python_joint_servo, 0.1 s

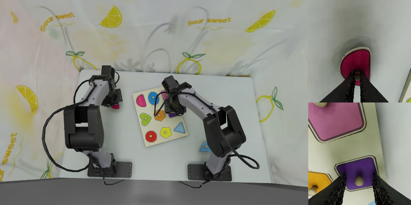R joints 30 109 70 -51 0 29, 292 -63 22, 1 0 -100, 0 -100 0, 41. L joints 2 104 66 -50 0 -13, 321 242 33, 3 -1 -100, 26 -97 1, 10. Camera -5 42 910, 36 -1 -93, 3 -100 2
right.servo_j([0.518, 1.899, 1.226, -0.884, -0.004, 0.508])
right.gripper.move(0.041)
left.servo_j([0.041, 1.814, 1.156, -0.878, 0.003, -0.231])
left.gripper.move(0.010)

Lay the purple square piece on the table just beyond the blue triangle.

right.servo_j([0.518, 1.923, 1.196, -0.829, -0.004, 0.509])
right.gripper.move(0.007)
left.servo_j([0.044, 1.875, 1.132, -0.828, 0.000, -0.228])
left.gripper.move(0.024)
